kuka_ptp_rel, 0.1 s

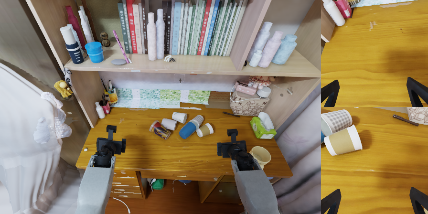R joints 6 -9 -1 97 -1 -39 -1, 593 -299 134, 78 -10 -61, -1 -99 15, 89. L joints -5 9 1 -98 1 41 0, 601 298 153, 79 9 -61, 0 -99 -14, 89. Torso joints -170. Base. Camera 155 60 872, 69 -1 -72, 0 -100 0

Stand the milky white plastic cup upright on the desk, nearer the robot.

SET_base({forward 4.9, left -1.1, turn_left 0.00})
